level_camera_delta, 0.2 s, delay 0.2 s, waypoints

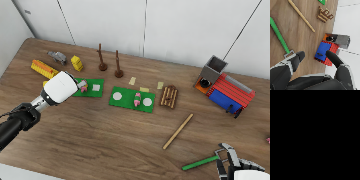R 248 592 107, -3 65 76, 0 -76 65, 44, tips -10 123 180, -8 188 174, -12 129 110, -34 125 105, -51 127 109. L -228 691 387, 15 88 46, 90 -32 30, 32, tips 53 130 170, 49 183 164, 41 132 105, 62 129 97, 78 128 96. Camera 764, 0 88 48, 100 0 0

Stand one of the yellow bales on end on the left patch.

R500500500500499499506t500501500i500500500 L490485552479478486515t501497501i501502500m500500500r500500500l500500500
